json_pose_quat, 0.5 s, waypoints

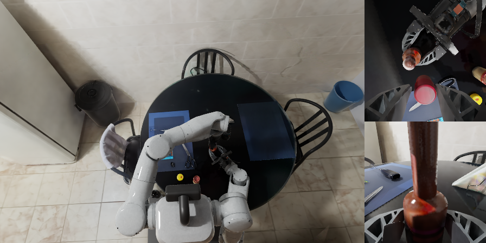R 417 -207 57, 84 49 -21, 50 -86 1, 46. L 393 -179 219, 0 0 -100, -96 28 0, 30. Camera -80 -9 1356, 48 0 -88, -5 -100 -2
{"right": {"position": [0.417, -0.207, 0.057], "rotation": [0.161, -0.752, -0.205, -0.606], "gripper": 0.046}, "left": {"position": [0.393, -0.179, 0.219], "rotation": [0.002, 0.601, -0.799, -0.002], "gripper": 0.030}}

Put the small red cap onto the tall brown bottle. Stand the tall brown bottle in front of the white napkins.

{"right": {"position": [0.416, -0.208, 0.055], "rotation": [0.161, -0.753, -0.205, -0.604], "gripper": 0.033}, "left": {"position": [0.409, -0.187, 0.218], "rotation": [0.002, 0.643, -0.766, -0.002], "gripper": 0.013}}
